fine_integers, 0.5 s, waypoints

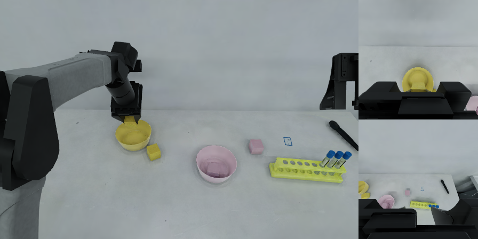R 338 -298 283, 74 0 -67, 0 -100 0, 73. L 477 195 103, 45 -2 -89, 0 -100 2, 31. Camera -18 55 586, 72 -2 -69, -1 -100 1
33843,-29774,28298,28675,18,12810,7343,47742,19474,10297,30311,11,7287,3050

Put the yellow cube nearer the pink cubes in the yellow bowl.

33834,-29776,28269,28681,17,12796,7344,46981,19482,6704,30705,-157,5999,0
